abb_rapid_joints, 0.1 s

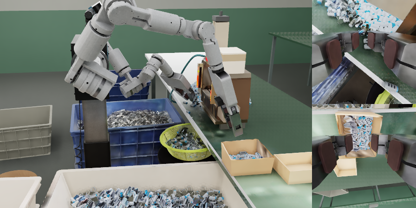R joints 57 64 -63 -83 -40 -56 22, 596 -518 175, 35 8 -93, 0 100 8, 52. L joints -123 -112 159 -90 29 133 -88, 590 244 52, 54 46 -70, 63 -78 -2, 31. Camera 84 -1769 769, 13 93 -34, 99 -14 0
T_ROB_R: MoveAbsJ [56.7,64.2,-62.9,-83.4,-40.1,-56.0,21.8], vmax, fine, tool0;
T_ROB_R: g_MoveTo 51.8;
T_ROB_L: MoveAbsJ [-122.7,-112.5,159.0,-90.2,28.6,133.2,-88.4], vmax, fine, tool0;
T_ROB_L: g_MoveTo 30.7;

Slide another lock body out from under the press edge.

T_ROB_R: g_MoveTo 52.5;
T_ROB_L: MoveAbsJ [-123.1,-112.4,158.4,-90.1,27.7,133.3,-88.6], vmax, fine, tool0;
T_ROB_L: g_MoveTo 40.1;
